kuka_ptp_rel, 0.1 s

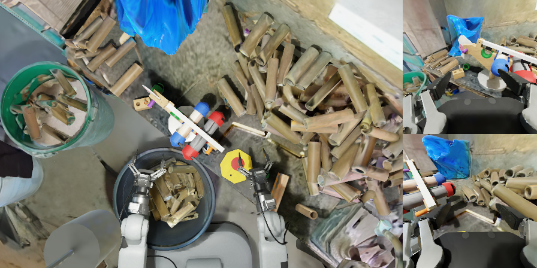R joints -78 78 32 113 10 -20 -7, 537 -209 173, 95 15 -28, 16 -99 1, 100. L joints 76 -76 -29 -116 -11 21 4, 544 200 203, 96 -16 -25, -17 -98 -2, 100. Camera 518 -3 1321, 8 0 -100, -2 -100 0

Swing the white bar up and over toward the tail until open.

R: PTP_REL {A1 0.24, A2 -0.17, A3 0.01, A4 -0.20, A5 0.02, A6 -0.03, A7 -0.50}
